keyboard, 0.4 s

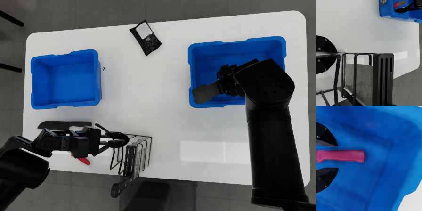R 129 682 114, 1 99 10, -39 -9 92, 41. L -228 591 -95, 69 72 -9, -11 -1 -99, 2. Camera 702, -18 98 4, 98 18 0

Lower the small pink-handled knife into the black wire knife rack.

R> d1 r1 x41 L> x2
